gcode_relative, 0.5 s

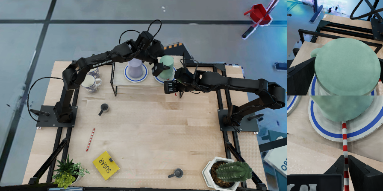R 140 -129 173, 36 44 -82, 30 -89 -34, 5. L 242 -90 248, 7 -86 -51, -98 -15 10, 72. Camera -289 16 1026, 40 1 -92, 2 -100 0

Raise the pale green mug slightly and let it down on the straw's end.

T1 G91 G1 X-0.2 Y0.1 Z-0.5 A0.1 B0.0 C0.0 S17.8
T2 G91 G1 X-3.3 Y-1.5 Z-0.4 A0.5 B-1.4 C0.3 S79.8
